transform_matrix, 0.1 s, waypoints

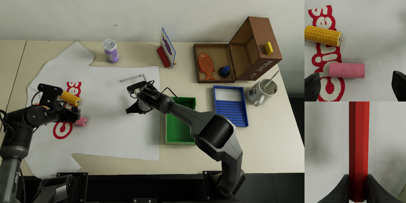R 317 8 56, 17 8 -98, 37 -93 -1, 20. L 263 296 188, 46 -10 -88, -22 -97 0, 88. Camera 2 -1 874, 39 -3 -92, -2 -100 3
right matrix: 0.914 0.367 0.173 0.317 0.359 -0.930 0.076 0.008 0.189 -0.007 -0.982 0.056; gripper: 0.020
left matrix: 0.861 -0.224 0.457 0.263 -0.199 -0.975 -0.104 0.296 0.469 -0.002 -0.883 0.188; gripper: 0.088

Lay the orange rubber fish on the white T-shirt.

right matrix: 0.943 0.271 0.191 0.336 0.265 -0.963 0.057 0.004 0.200 -0.003 -0.980 0.056; gripper: 0.005
left matrix: 0.862 -0.219 0.458 0.263 -0.192 -0.976 -0.105 0.296 0.470 0.003 -0.883 0.189
